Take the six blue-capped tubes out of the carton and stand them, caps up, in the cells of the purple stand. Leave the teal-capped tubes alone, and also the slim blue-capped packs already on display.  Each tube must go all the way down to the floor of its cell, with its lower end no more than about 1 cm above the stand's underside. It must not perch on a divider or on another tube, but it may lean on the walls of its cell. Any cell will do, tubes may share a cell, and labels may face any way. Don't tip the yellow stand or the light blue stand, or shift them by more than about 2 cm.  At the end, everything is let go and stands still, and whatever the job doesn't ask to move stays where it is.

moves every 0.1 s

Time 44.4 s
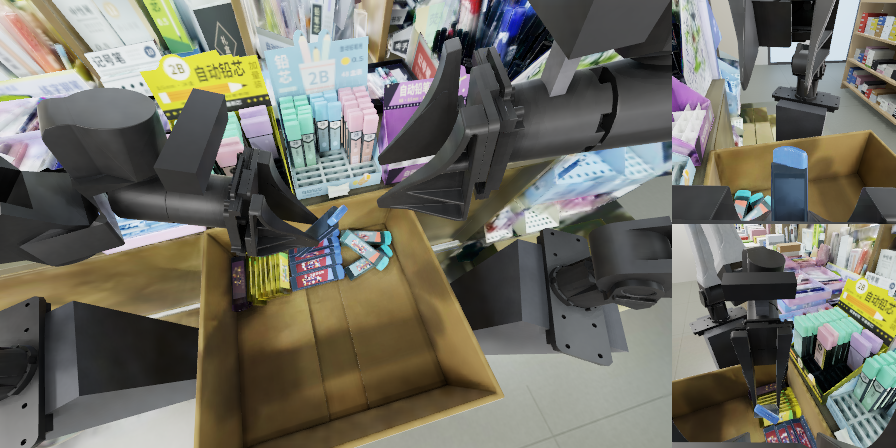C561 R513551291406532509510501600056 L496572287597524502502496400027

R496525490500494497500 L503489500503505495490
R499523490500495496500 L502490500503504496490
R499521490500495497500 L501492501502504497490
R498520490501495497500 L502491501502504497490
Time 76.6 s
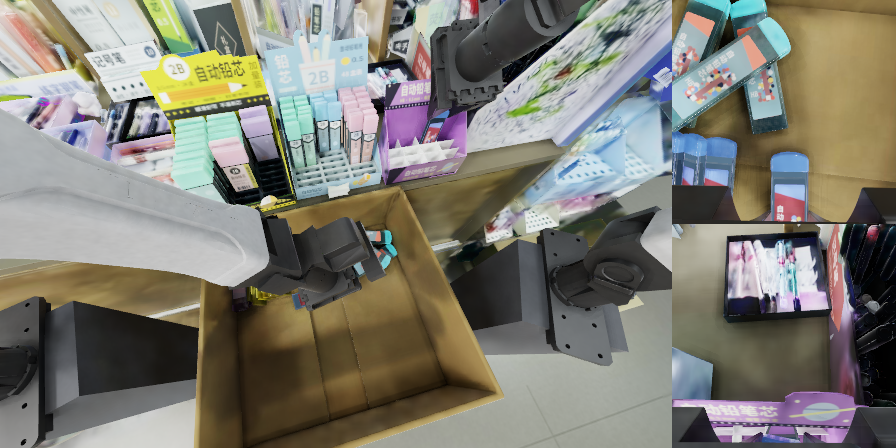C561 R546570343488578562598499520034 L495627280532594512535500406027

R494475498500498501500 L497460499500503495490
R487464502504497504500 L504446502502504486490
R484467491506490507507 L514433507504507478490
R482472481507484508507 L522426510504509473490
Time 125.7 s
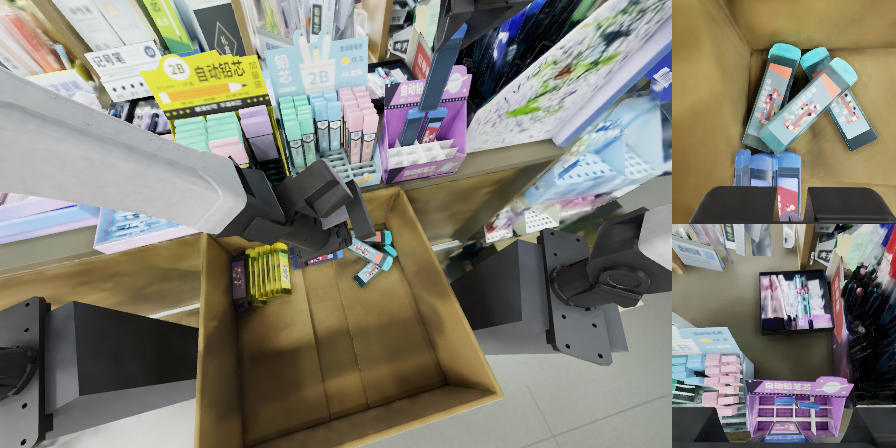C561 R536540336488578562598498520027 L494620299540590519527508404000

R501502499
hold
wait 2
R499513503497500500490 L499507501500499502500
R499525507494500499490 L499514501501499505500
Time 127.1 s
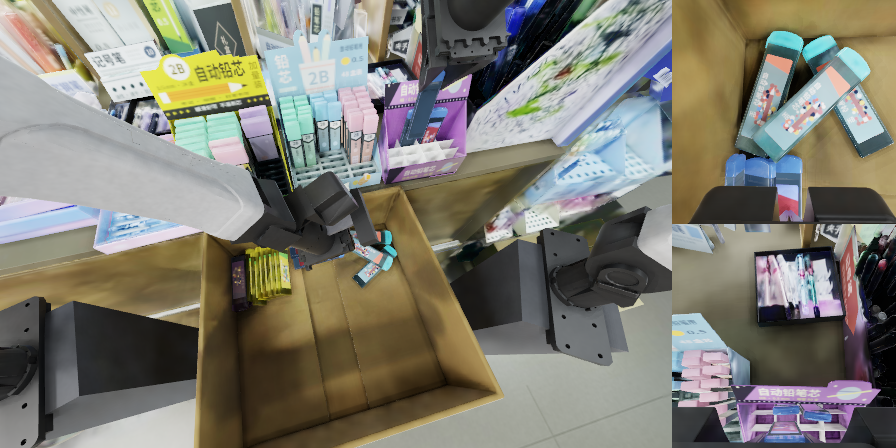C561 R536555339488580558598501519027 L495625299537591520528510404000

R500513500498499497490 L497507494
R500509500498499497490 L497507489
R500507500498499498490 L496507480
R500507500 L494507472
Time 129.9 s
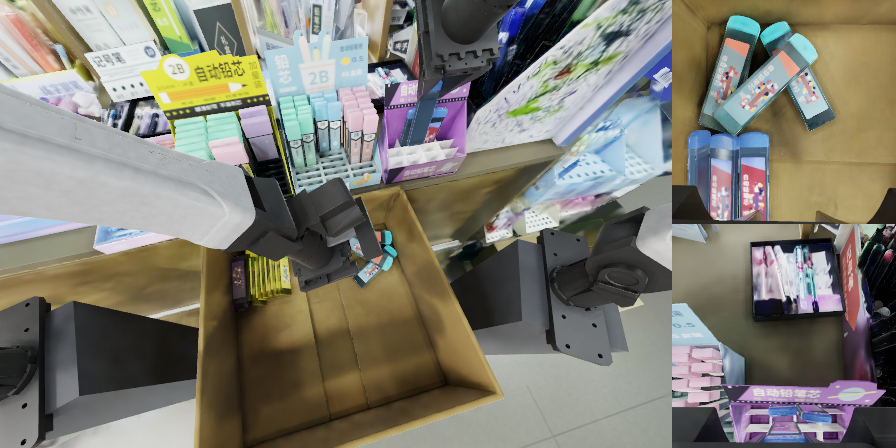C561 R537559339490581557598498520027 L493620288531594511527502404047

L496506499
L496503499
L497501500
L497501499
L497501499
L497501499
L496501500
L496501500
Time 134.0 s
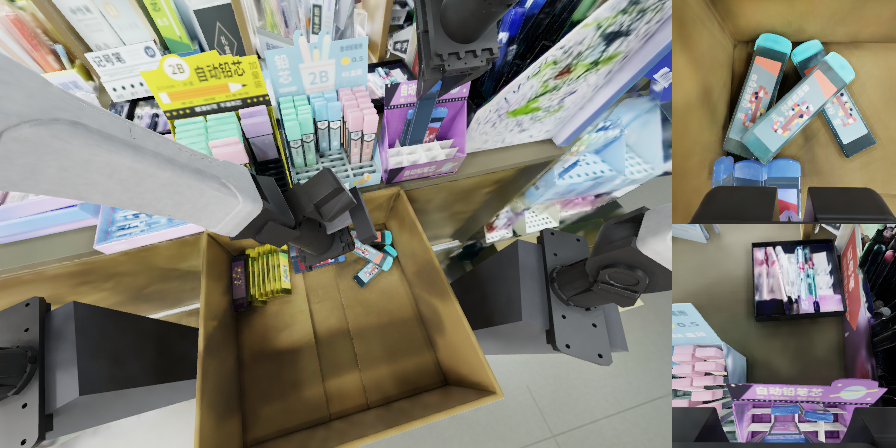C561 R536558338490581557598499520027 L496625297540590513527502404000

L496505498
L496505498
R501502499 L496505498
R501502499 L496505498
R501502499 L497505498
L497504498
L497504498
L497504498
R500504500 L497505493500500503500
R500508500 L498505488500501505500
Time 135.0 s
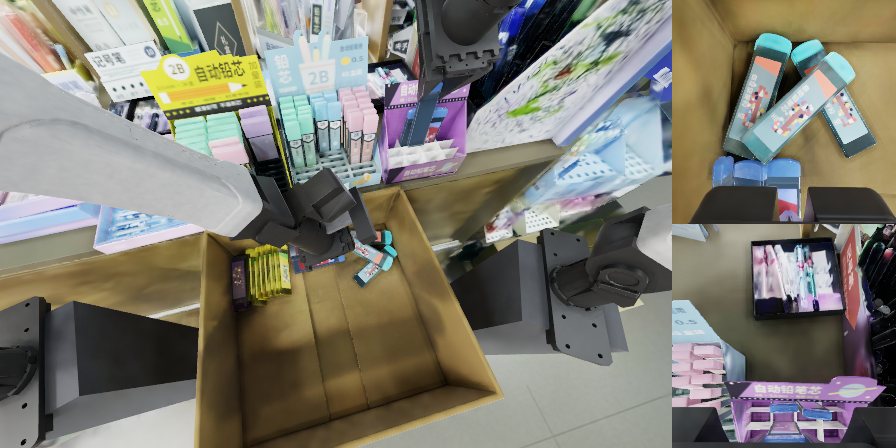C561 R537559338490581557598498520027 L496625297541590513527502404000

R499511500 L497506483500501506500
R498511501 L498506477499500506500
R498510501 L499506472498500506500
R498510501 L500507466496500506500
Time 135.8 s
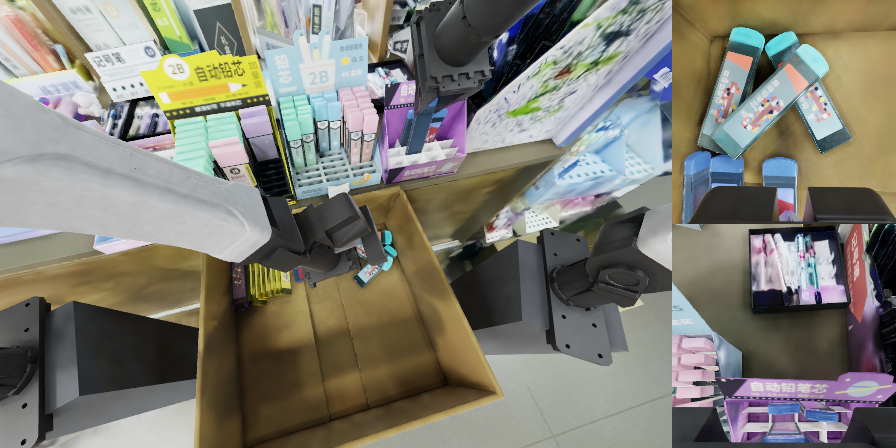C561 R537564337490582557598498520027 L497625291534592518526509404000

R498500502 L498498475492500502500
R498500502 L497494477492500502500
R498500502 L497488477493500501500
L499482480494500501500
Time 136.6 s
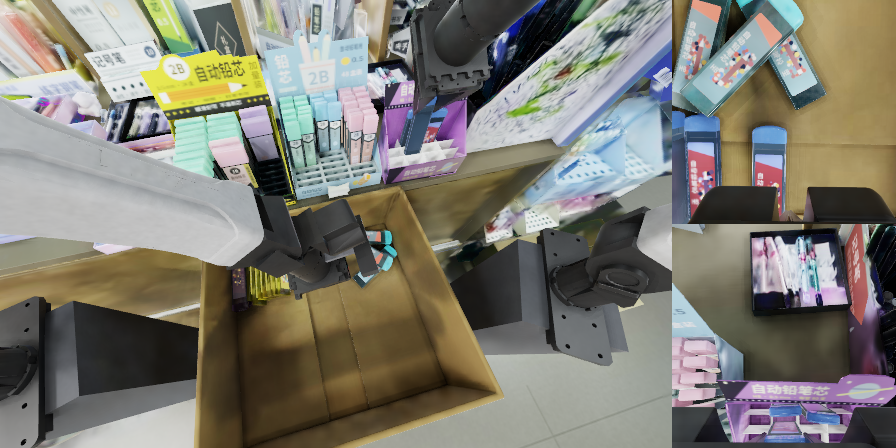C561 R536564338490581557598498520027 L489623284524597509525503403000

L516472514500500491540
L514478517500500492537
L513479520500500493515
L515479516501501493500
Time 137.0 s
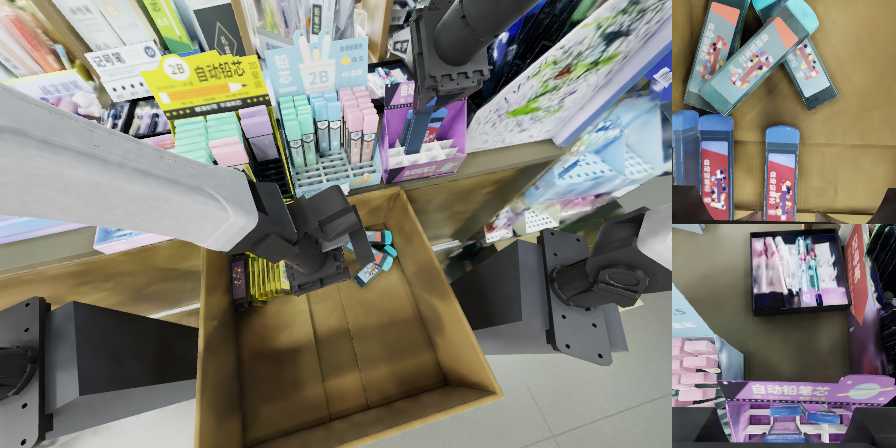C561 R536564338490581557598498520027 L488622287526596507527500404046

L518482510502502493500
L519486507502502493500
L518489506502501494500
L517492506502501494500
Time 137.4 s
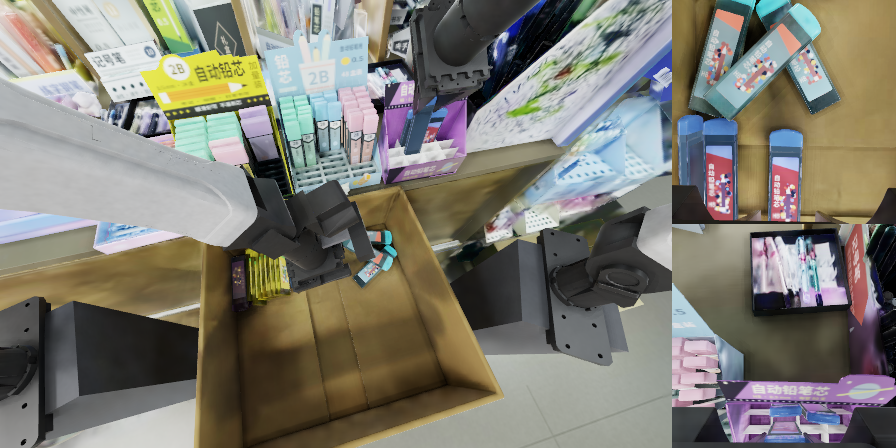C561 R536564338490581557598498520027 L489622288528596507526500403046

L515495506502501495500
L514494505502501496500
L512492505502500496500
L513490505502500496500
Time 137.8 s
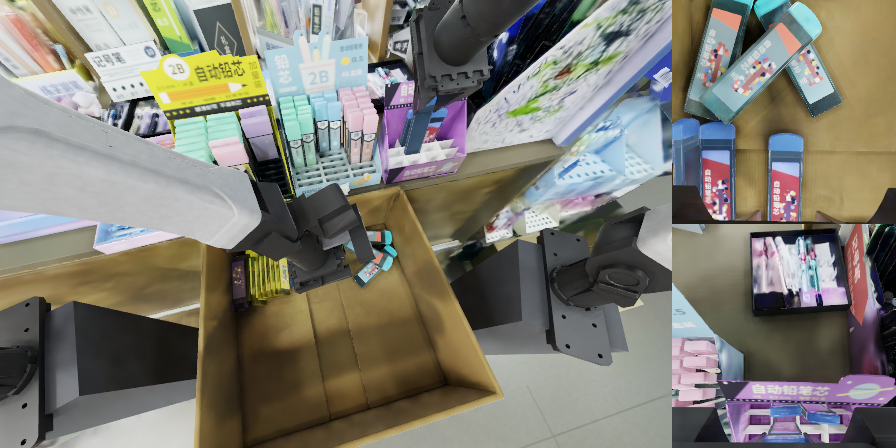C561 R536564338490581557598498520027 L490624288528596507526499403046

L513488505502500496500
L512489505502500496500
L512488505502500496500
L512488505502500496500
L512489505502500496500
L512489505502500496500
L512489505502500496500
L511489505502500496500
L511489504502500496500
L511489504501500497500
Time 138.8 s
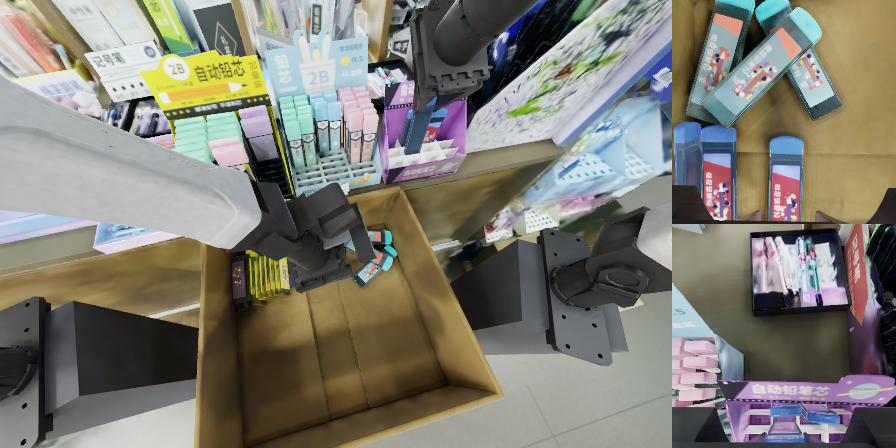C561 R536564338490581557598498520027 L490623288529595507526500403046

L510489504501500497500
L510489504501500497500
L510489504501500497500
L510489504501500497500
L511489504501500497500
L510489504501500497500
L510490504501500497500
L508491503
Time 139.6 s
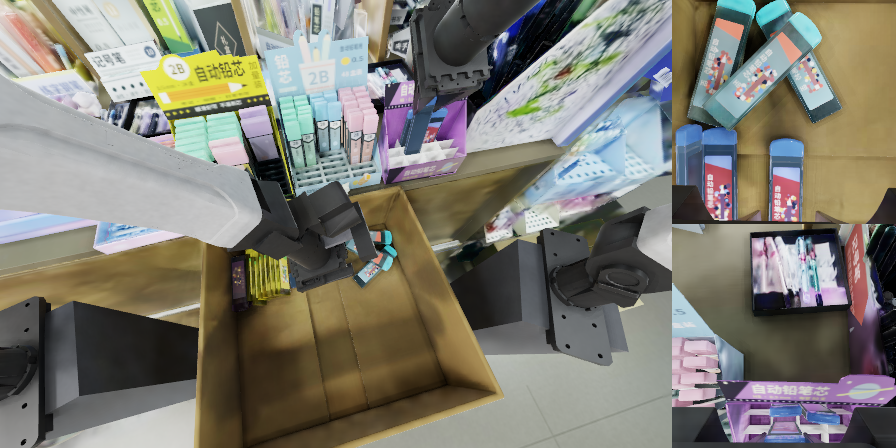C561 R536564338490581557598498520027 L491623288529595507526500403046

L508491503
L508491503
L508491503
L508491503
L507492503
L505493502
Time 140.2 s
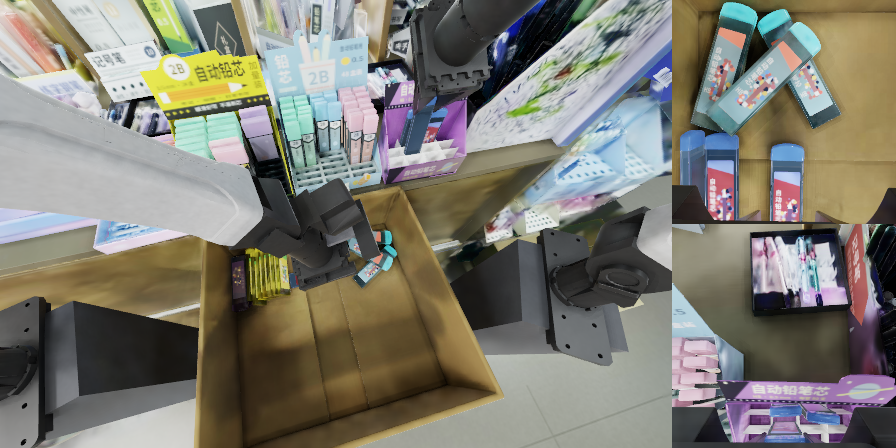C561 R536564338490581557598498520027 L492622289530595508525500403046

L503495501
L502495501
L502495501
L502495501
L502495501
L502495501
L502496501
L502496501
L502496501
L502496501
L502496501
L499500501501502499500
L496503501501503499500
L496504500501503499500
L493508499
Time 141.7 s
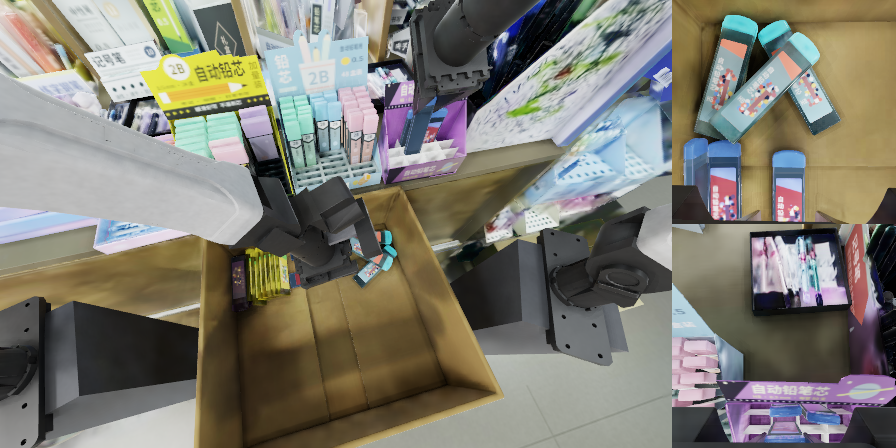C561 R536564338490581557598498520027 L494622290533594508524500403046

L491511497
L490513496
L489516496499501503500
L488519495498501503500
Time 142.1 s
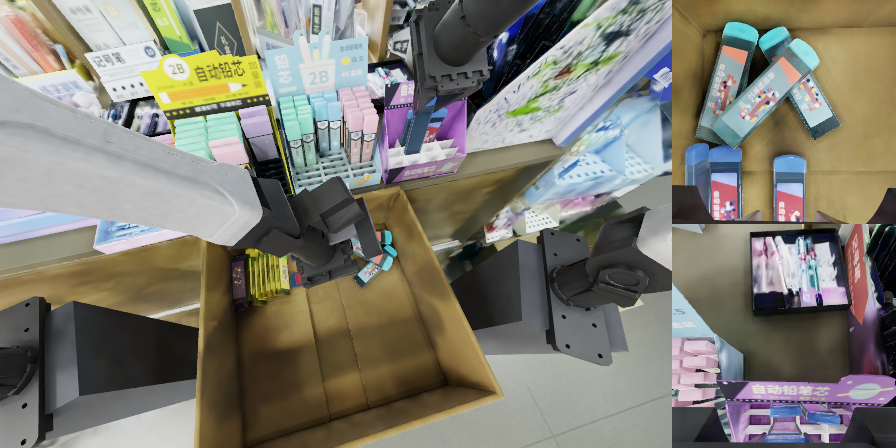C561 R536564338490581557598498520027 L495622290535593509523501403046

L487522495498501504500
L485522494498501505500
L483522494498501506500
L483522494498501506500
L483522493498500506500
L483522493498500506500
L483522493498500506500
L483522493498500506500
L483522493498500506500
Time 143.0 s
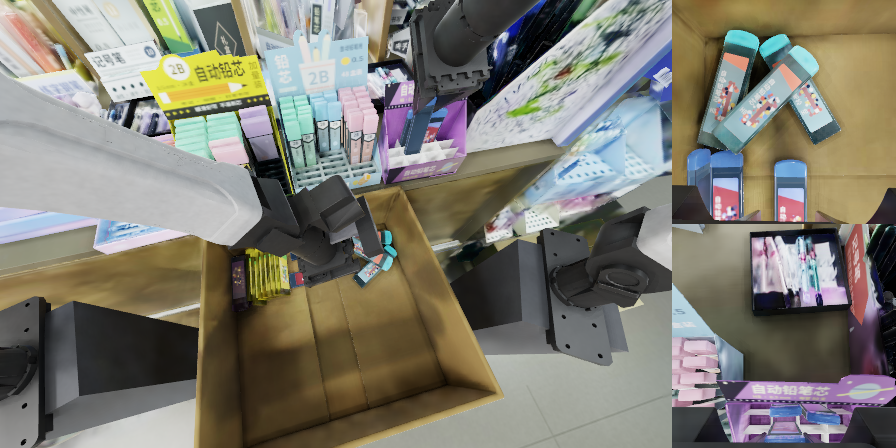C561 R536564338490581557598498520027 L495622291536593509523501403046

L483522493498500506500
L484520494498500505500
L489514496499500504500
L496505499
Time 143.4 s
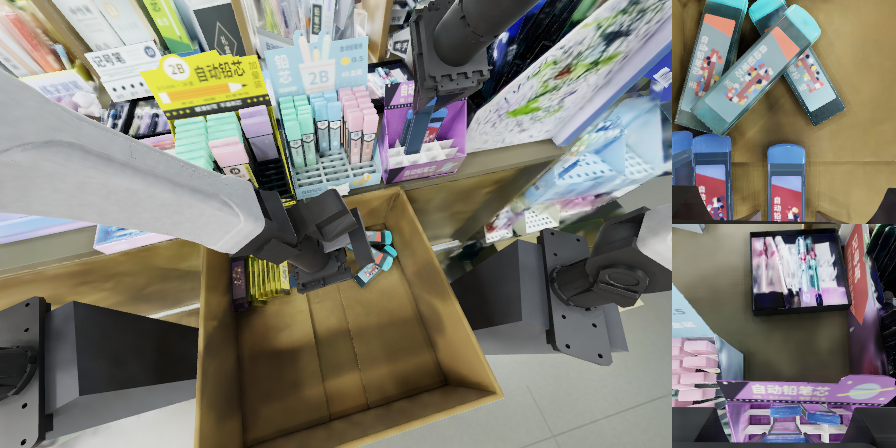C561 R536564338490581557598498520027 L491627289532595507523500403046

hold
hold
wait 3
R500505500 L501500501500500500472
R500510500 L501500501500500500472
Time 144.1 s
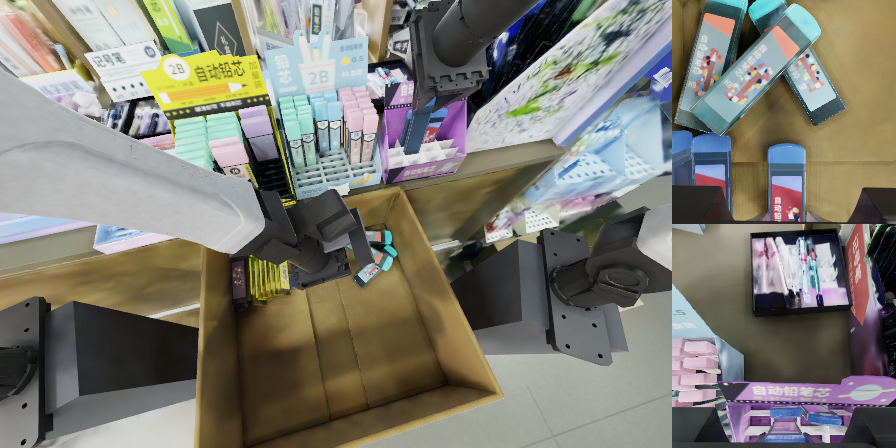C561 R536565338489581558598499520027 L491627289532595507523500403030

R501515499 L501500501500500500486
R501516499 L501500500500500500491
R501514499 L501500501500500500491
R501511499 L501500501500500500491
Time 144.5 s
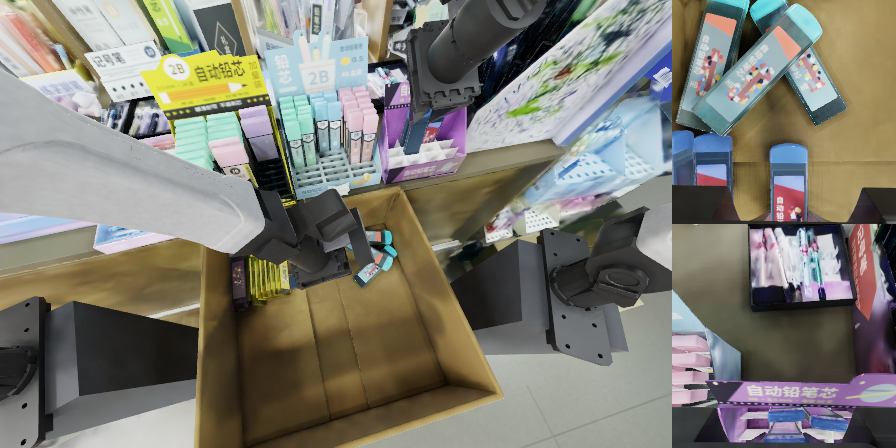C561 R536569338490581558598499520027 L491627289532595508523500403027

R500506499
R500503499
R500501500500500501514
R500500500500500501509
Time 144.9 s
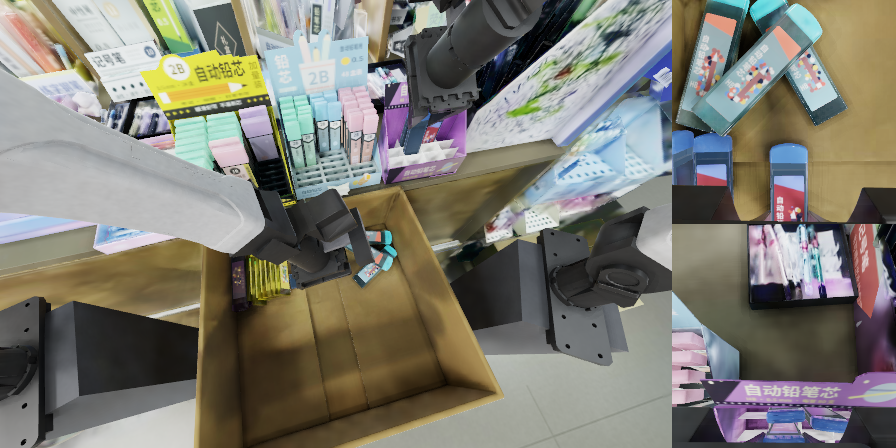C561 R536571338490581557598498520035 L491627289532595508523500403027

R500500499499500500506
hold
hold
hold
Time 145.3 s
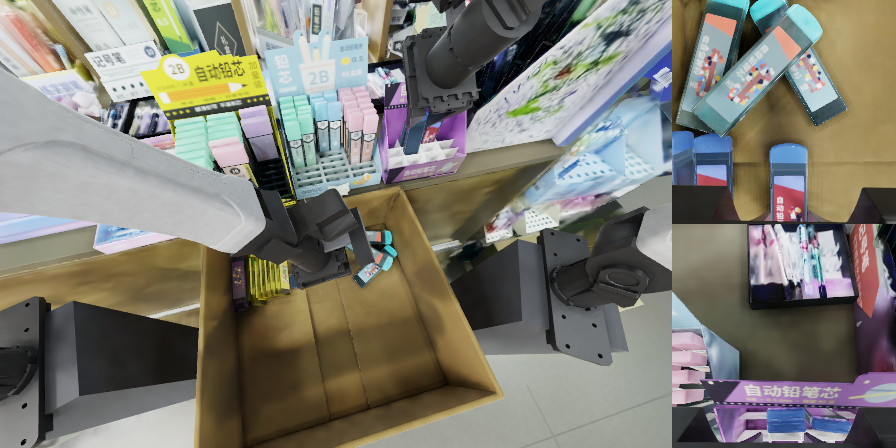C561 R536571338490581557598498520035 L491627289531595508523500403027

hold
hold
R498489500 L503488501
R496478500 L506477501
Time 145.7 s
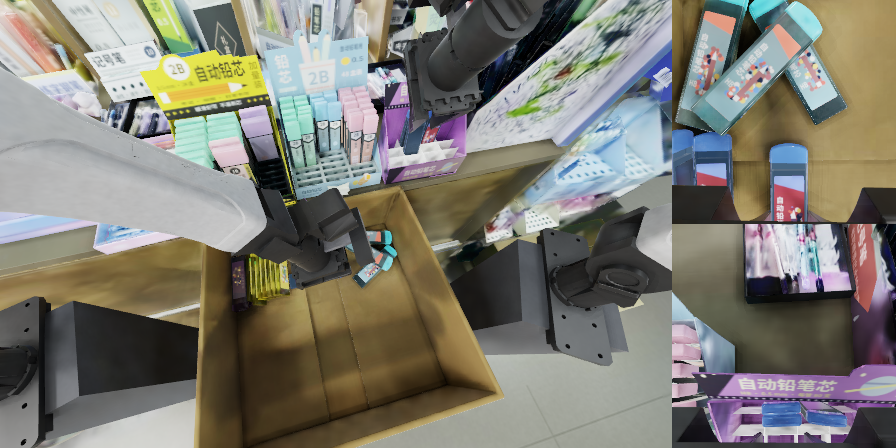C561 R538571336492583555598496520035 L491627289530595507523500403027

R492468500502498503500 L509462502501502493490
R487462501505497506500 L512449503503503485490
R487467490506490508506 L511437502503504479490
R487469480508485510506 L509431500503505475490
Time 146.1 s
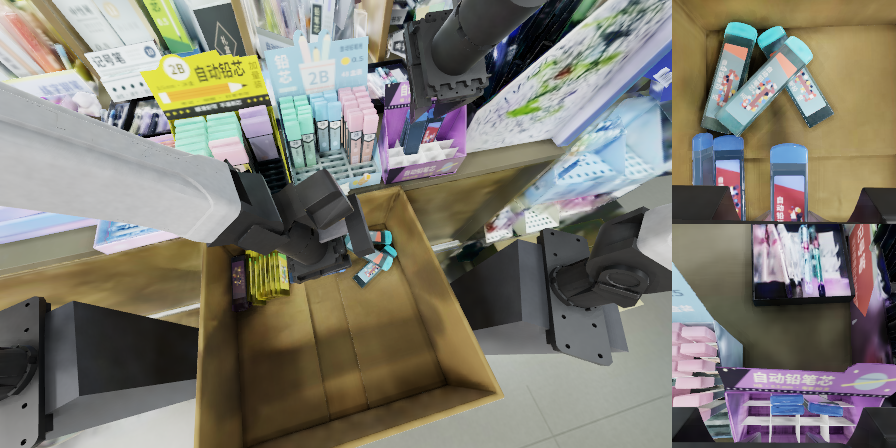C561 R536564335488582556597498523039 L493616290540591508521500402027

R490473481507485510500 L505446498501505480490
R494480474507481508505 L501453494500506481490
R495487470506478507505 L500455491500507479490
R494487463507475507508 L499451490501507476490
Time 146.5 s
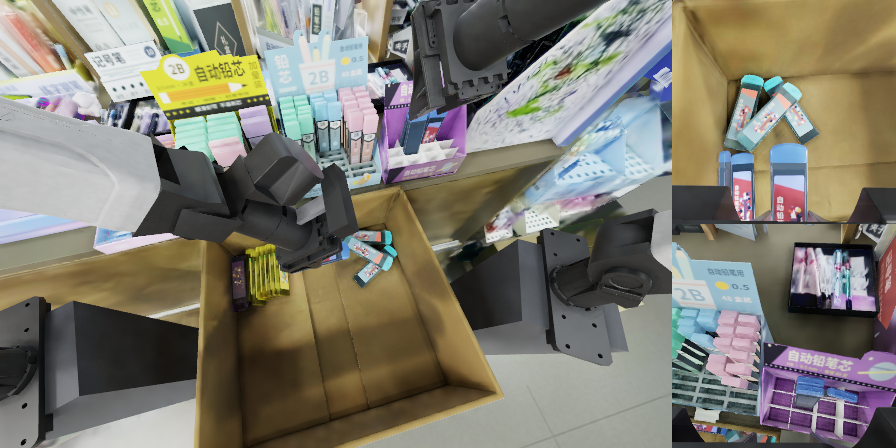C561 R533558327470575559592506540045 L494603290559580508517498401027

R492484463508474508505 L502445492501507474490
R491485464508473508508 L502447491501508474490
R491488464508473508505 L501451489501509474490
R490491465508473508505 L499457487501509475490
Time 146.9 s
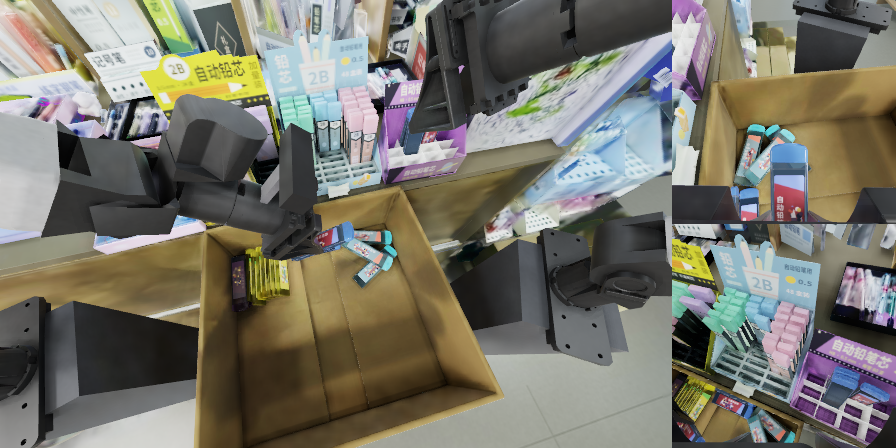C561 R530553317448566554578510562054 L496588291580560508511498401027

R489493465509473508500 L499459486500509476490
R488495467509473508500 L498459486500509476490
R488496467509473507500 L498458486499509476490
R488498468509473507500 L497463485498508479490
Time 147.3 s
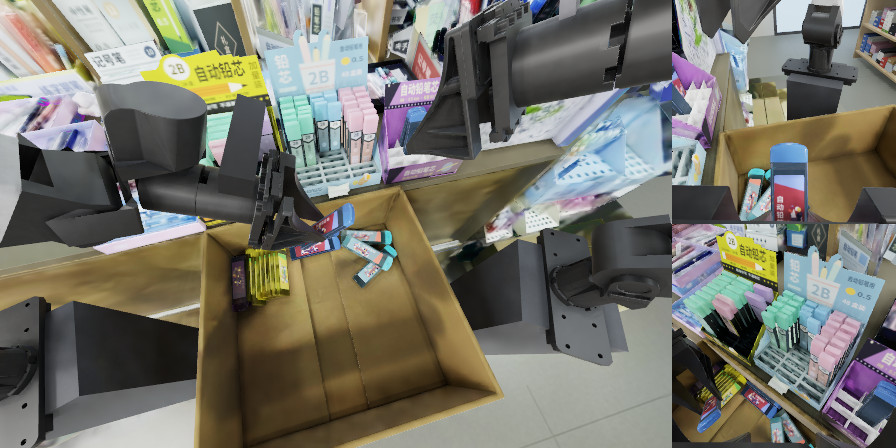C561 R526552307429556544559511580054 L498577292593536505504502400027

R487499467509473507500 L496468484497508482490
R487500468509473507500 L495476484497507487490
R487501468509472507500 L494480485496505490490
R485502469509472508500 L494484487497504493490
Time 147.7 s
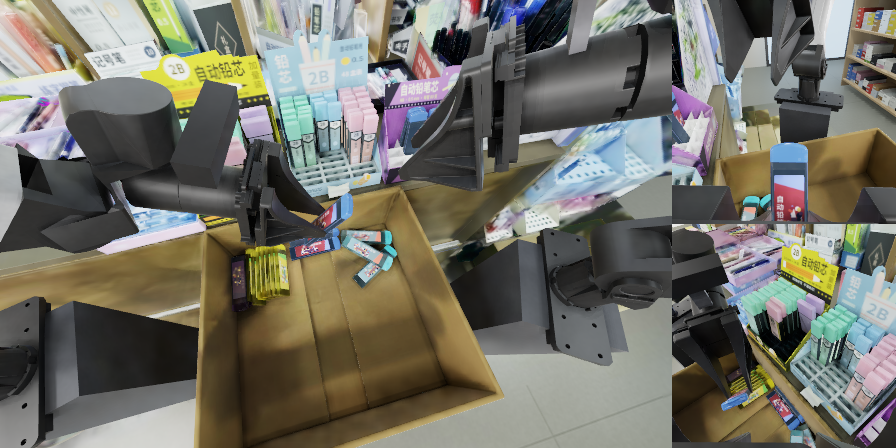C561 R521551299416545528536509593054 L499572290597523500499502400027

R484503469510472508500 L495486488497503494490
R481507471509476506500 L494488490498502496490
R479510474507480505500 L494489491498502497490
R475515480505485503500 L494491491498502498490
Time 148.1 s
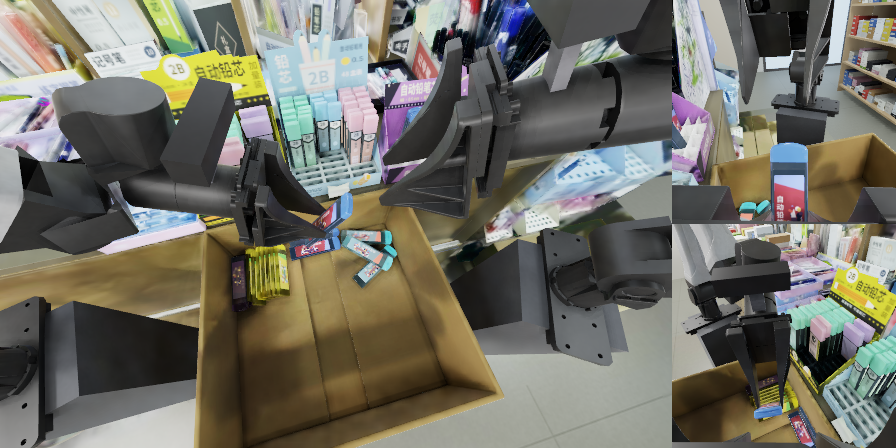C561 R513552292407535512514504599054 L499571290598521498498501400027

R477519486504490500500 L494491492498501498490
R480519490503493499500 L494491492498501498490
R489512493502496499500 L494491492498501498490
R492509496502497500500 L494491492498501498490
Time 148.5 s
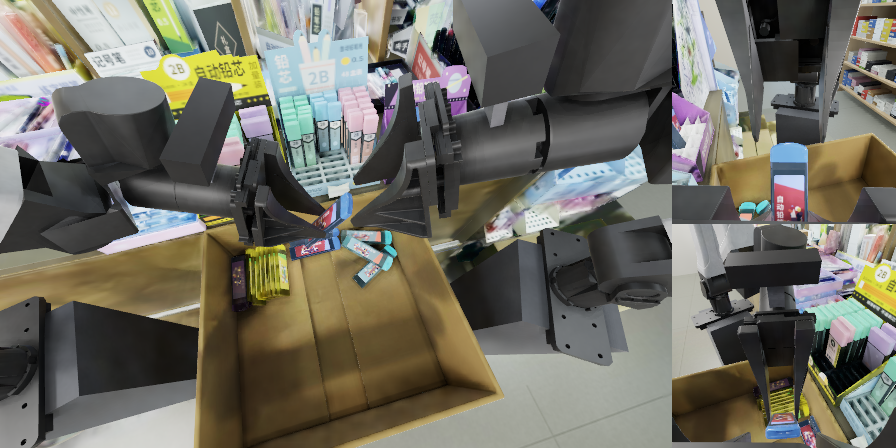C561 R506557289407536506507503600054 L499571290598521498498501400027

R491507496502497501500 L494491492499501498490
R490508497502497500500 L494491492499501498490
R493510496502497499500 L494491492
R495506496502498500500 L494491492
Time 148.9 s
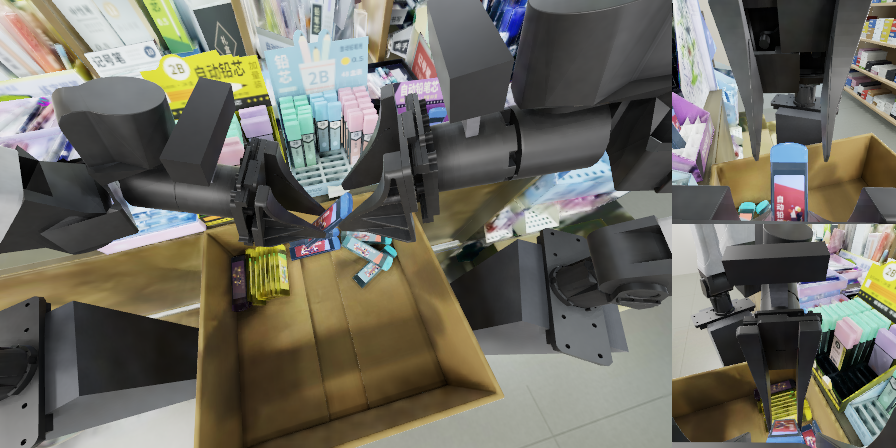C561 R503559288407536505506503600054 L499571290598521498498501400027

R495503496503498501500 L494491492499501497490
R495504497502498501500 L496491493
R495506498 L498494496
R496505498 L498495497
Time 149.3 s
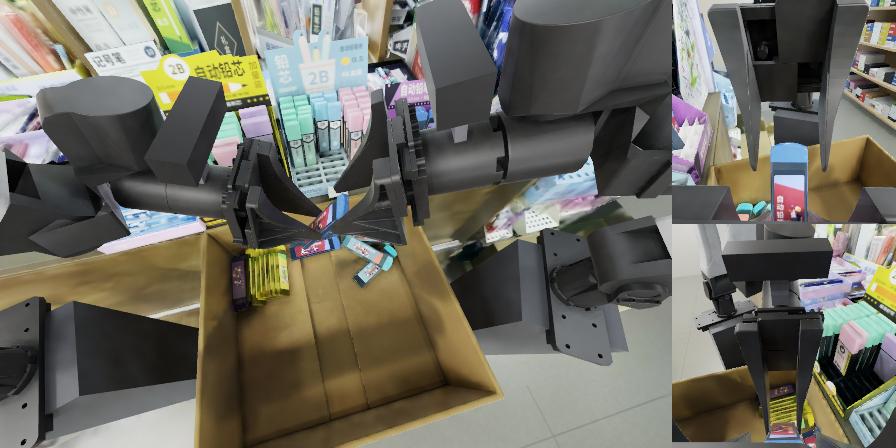C561 R501560288406535504505502600054 L498570288598520498498500400027

R497505498 L498495497
R498503498 L498496497
R499502498 L498496497
L498495497
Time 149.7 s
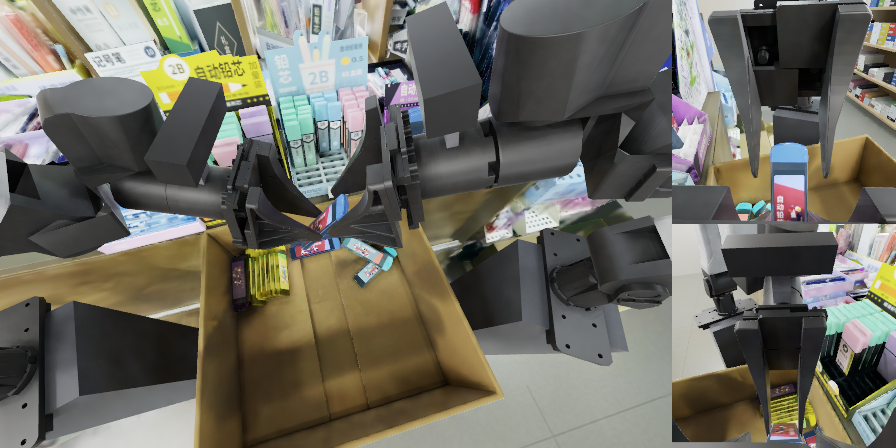C561 R500561287406535503504503600054 L498570288598520498498500400027

L499495498
L499495498
L499495498
L499495498
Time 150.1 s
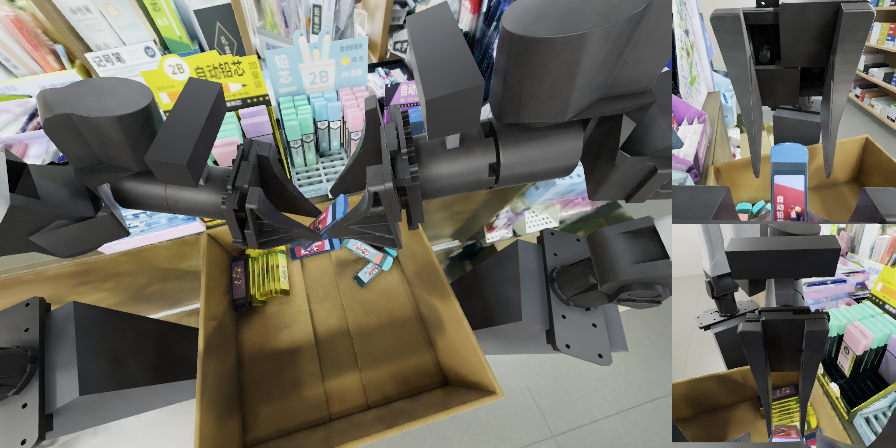C561 R500561287406535503504502600054 L498570288598520498498500400027

R502501501 L499495498
R501500501 L499496498
L499497498
hold
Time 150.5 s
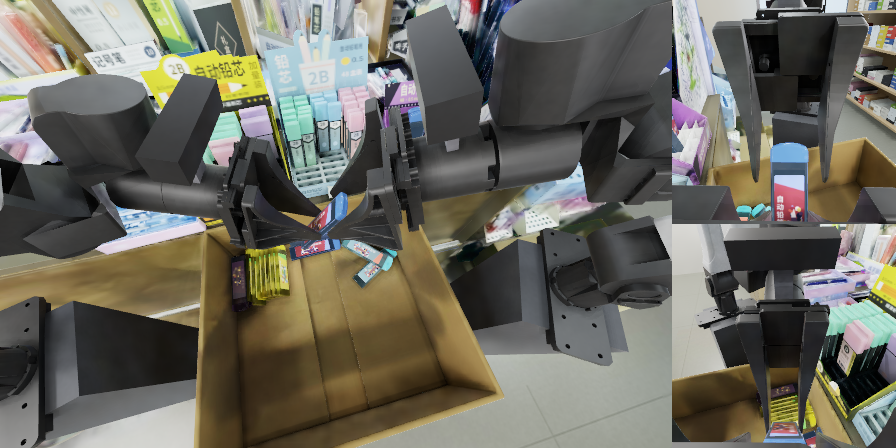C561 R500561287406535503503501600054 L498568288598519497497500400027

hold
hold
R499497501501500502500
R497495501
R498496500500500502464
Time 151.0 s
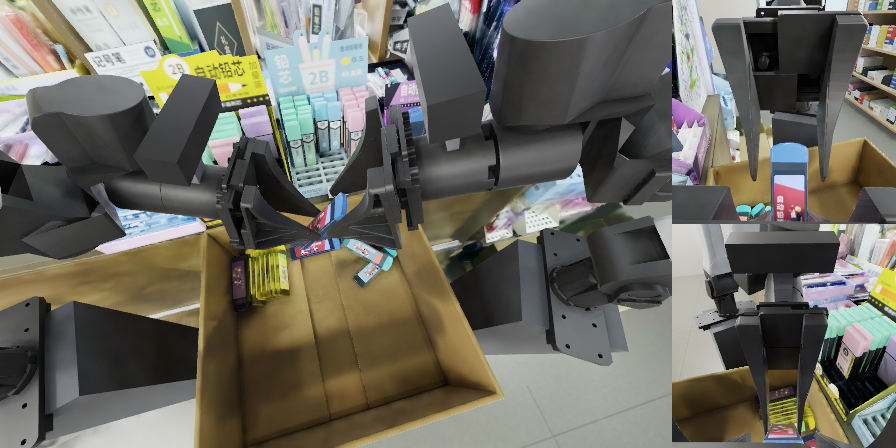C561 R500561287406534503503501600048 L497568288598519497497500400027

R498497500500500501464
R499498500500500501477
R499498501500500501491
R499498501500500501491
R499499501500500501491
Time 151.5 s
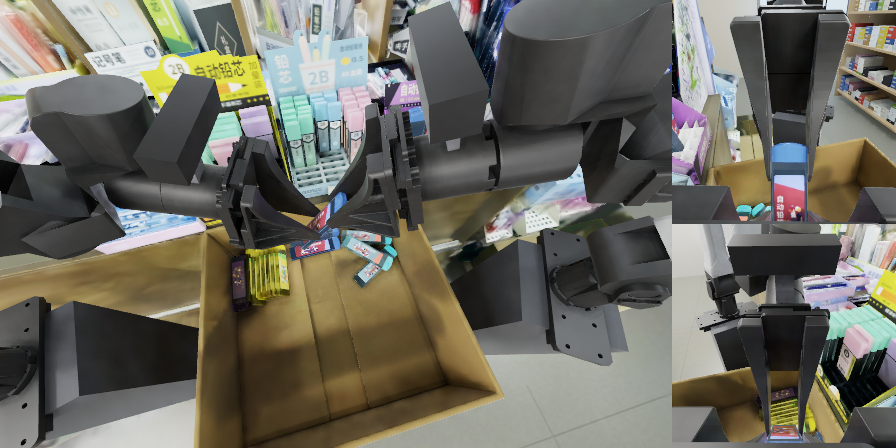C561 R500560287406533503503501600028 L497568288598519498498500400027

R499498501 L500500500500500500517
R499498501 L500500500500500500517
L500500501500500500513
hold
